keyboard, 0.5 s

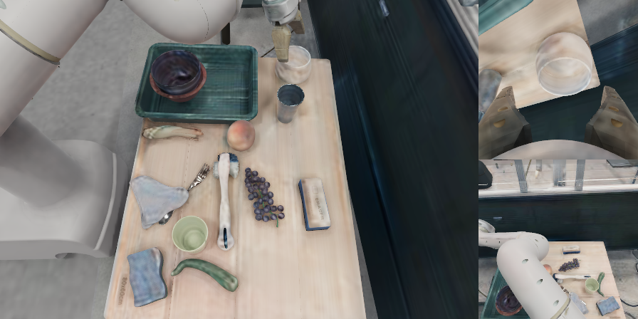R 159 658 705, 34 93 -17, 45 -1 89, 127. Camera 768, 0 89 45, 100 -1 0

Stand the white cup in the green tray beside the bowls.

> w1
